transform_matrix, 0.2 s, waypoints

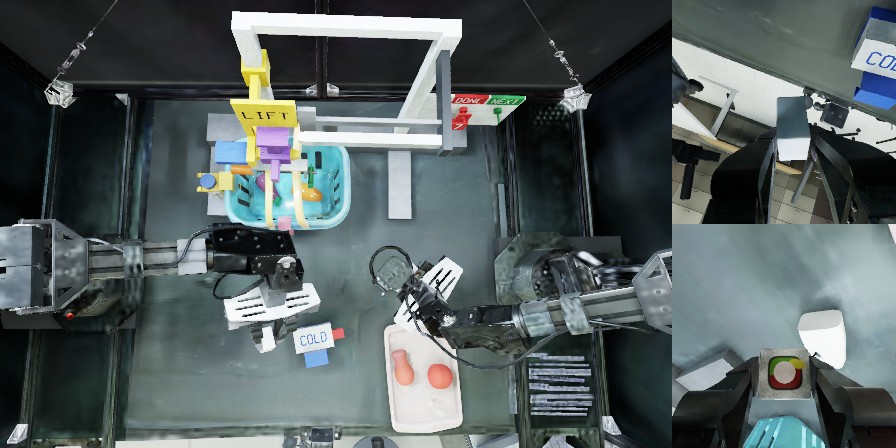R 10 -187 79, 41 9 -91, -75 60 -28, 36. L -97 95 172, -64 19 -74, 16 -91 -38, 20. Camera 1 -1 899, 14 -3 -99, 0 -100 3
right matrix: -0.519 -0.748 0.414 0.010 -0.794 0.602 0.091 -0.187 -0.317 -0.281 -0.906 0.079; gripper: 0.036
left matrix: 0.747 0.165 -0.644 -0.097 0.366 -0.911 0.191 0.095 -0.555 -0.379 -0.741 0.172; gripper: 0.020

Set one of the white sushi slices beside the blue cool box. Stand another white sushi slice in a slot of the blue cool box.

right matrix: -0.319 -0.808 0.495 0.001 -0.771 0.526 0.361 -0.151 -0.552 -0.267 -0.790 0.082; gripper: 0.000
left matrix: 0.738 0.159 -0.656 -0.086 0.391 -0.893 0.224 0.105 -0.550 -0.422 -0.721 0.164; gripper: 0.000
